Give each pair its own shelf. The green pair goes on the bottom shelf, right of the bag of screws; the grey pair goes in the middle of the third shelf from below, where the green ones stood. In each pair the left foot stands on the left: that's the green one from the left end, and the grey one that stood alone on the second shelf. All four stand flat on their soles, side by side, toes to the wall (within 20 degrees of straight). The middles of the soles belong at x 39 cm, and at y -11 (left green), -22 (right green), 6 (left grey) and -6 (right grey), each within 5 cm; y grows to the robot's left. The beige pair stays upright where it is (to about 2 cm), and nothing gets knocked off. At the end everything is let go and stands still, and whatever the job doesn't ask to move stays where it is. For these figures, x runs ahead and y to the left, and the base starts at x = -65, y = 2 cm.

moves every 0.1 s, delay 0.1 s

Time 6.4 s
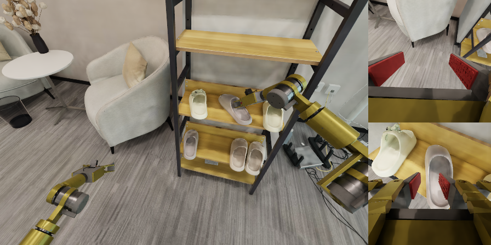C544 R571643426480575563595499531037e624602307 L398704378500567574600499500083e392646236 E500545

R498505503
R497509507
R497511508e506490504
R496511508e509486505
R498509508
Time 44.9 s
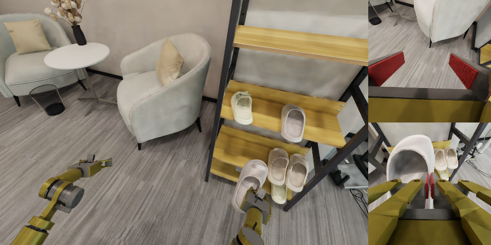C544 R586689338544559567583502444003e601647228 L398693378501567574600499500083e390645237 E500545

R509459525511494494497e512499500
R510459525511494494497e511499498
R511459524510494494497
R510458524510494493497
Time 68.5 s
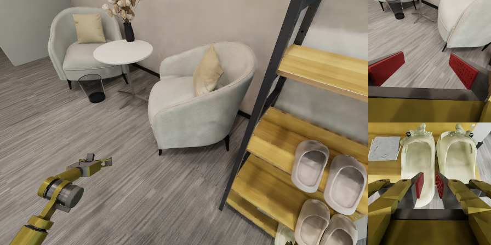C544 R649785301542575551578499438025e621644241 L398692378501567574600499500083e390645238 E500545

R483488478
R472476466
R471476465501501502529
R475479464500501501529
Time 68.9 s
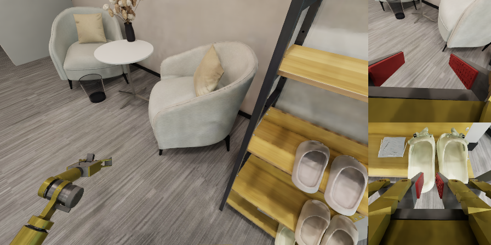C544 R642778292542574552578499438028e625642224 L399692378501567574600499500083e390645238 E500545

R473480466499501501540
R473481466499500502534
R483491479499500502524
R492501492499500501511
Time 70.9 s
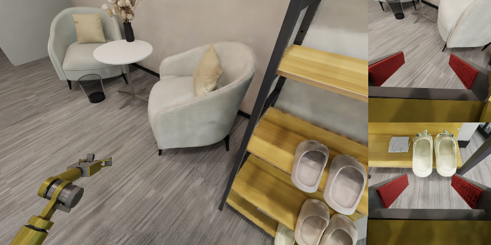C544 R632769279542575552578499438081e625638207 L399692378501567574600499500083e390645238 E500545

hold
hold
hold
hold
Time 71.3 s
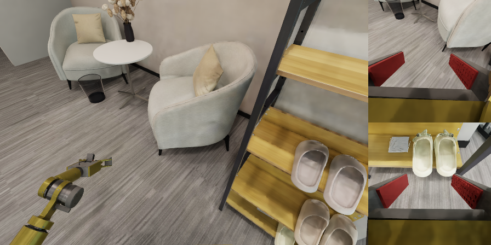C544 R632769279542575552578499438081e625638207 L399692378501567574600499500083e390645238 E500545

done
